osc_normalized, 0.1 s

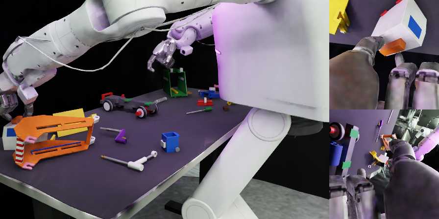R 483 -111 183, -48 69 -54, -82 -14 56, 64, tips -47 -58 203, -44 -132 202, -18 -75 99, 1 -78 91, 19 -87 80. L 598 461 85, 15 -21 -97, 80 59 0, 32, tips -44 76 197, -43 115 198, -17 75 101, 3 76 93, 21 82 84. Camera -227 922 338, 54 -80 -26, -83 -56 0

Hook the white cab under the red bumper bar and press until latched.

[0.000, 0.000, 0.000, 0.000, 0.000, 0.000, -0.41, 0.000, 0.000, 0.000, 0.000, 0.000, 0.000, 0.000, 0.000, 0.000, 0.000, 0.000, 0.000, 0.000, 0.000, 0.000, 0.004, -0.002, -0.013, 0.000, 0.000, 0.000, 0.28, 0.000, 0.000, 0.000, 0.000, 0.000, 0.000, 0.000, 0.000, 0.000, 0.000, 0.000, 0.000, 0.000, 0.000, 0.000]
